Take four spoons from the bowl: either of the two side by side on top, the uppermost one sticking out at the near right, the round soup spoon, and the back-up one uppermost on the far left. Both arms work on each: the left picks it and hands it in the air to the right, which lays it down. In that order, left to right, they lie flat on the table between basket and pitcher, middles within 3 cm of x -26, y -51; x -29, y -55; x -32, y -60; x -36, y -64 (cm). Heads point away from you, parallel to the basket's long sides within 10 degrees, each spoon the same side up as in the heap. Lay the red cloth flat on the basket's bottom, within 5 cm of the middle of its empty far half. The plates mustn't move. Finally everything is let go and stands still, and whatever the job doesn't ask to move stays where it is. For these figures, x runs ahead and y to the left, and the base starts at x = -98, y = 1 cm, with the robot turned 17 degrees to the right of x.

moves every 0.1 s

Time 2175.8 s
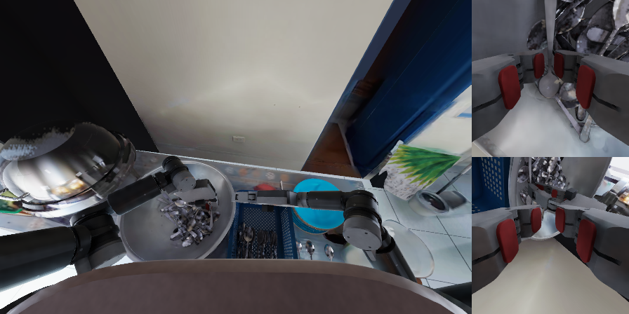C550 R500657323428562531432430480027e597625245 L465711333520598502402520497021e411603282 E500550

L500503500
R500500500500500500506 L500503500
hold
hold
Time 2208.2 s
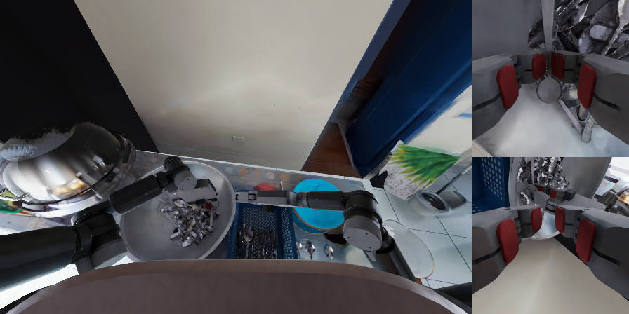C550 R500657323428562531432430481027e597625245 L466711334520598503402520497012e412603282 E500550

hold
hold
hold
hold
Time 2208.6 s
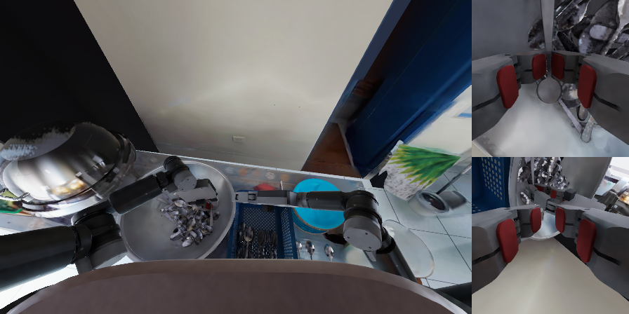C550 R500657323428562531432430481031e597625245 L466711334520598503402520497012e412603282 E500550

R500501500500500500505
hold
hold
R500500500500500500506
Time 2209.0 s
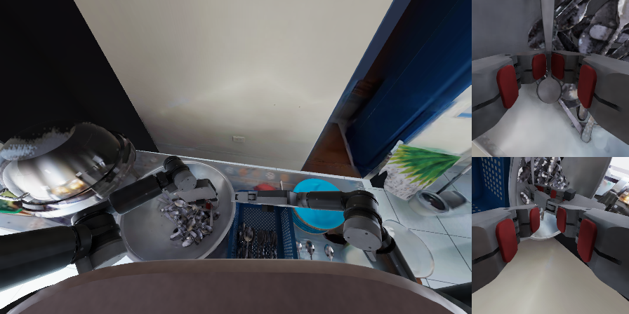C550 R500657323428562531432430481032e597625245 L466711334520598503402520497012e412603282 E500550

hold
hold
R500501500500500500506
hold
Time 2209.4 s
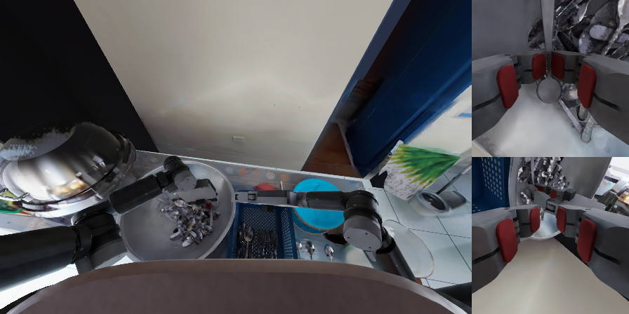C550 R500657323428562531432430481030e597625245 L466711334520598503402520497012e412603282 E500550

hold
hold
hold
hold
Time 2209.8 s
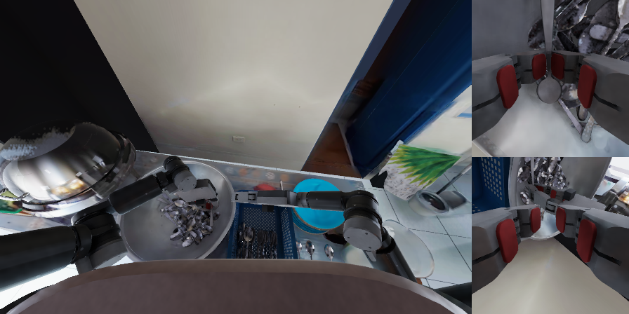C550 R500657323428562531432430481028e597625245 L466711334520598503402520497012e412603282 E500550

hold
R500500500500500500506
hold
hold
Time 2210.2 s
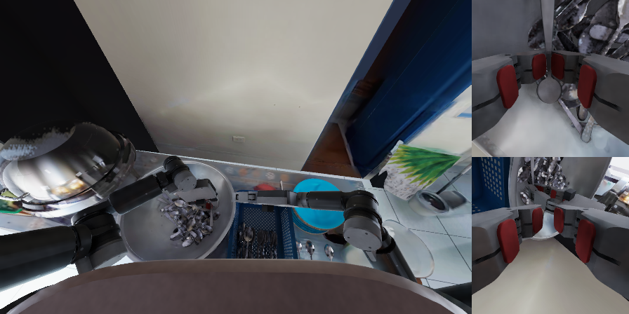C550 R500657323428562531432430481028e597625245 L466711334520598503402520497012e412603282 E500550

R500501500500500500505
hold
hold
R500500500500500500506
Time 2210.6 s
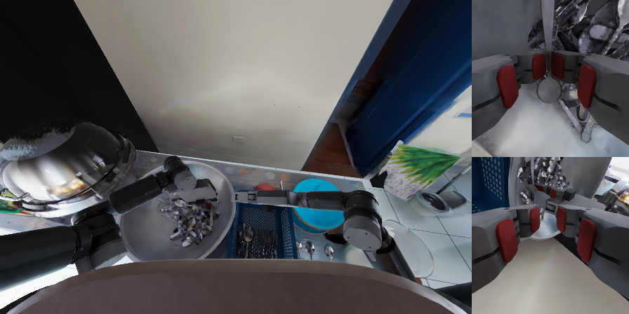C550 R500657323428562531432430481032e597625245 L466711334520598503402520497012e412603282 E500550

hold
hold
hold
hold
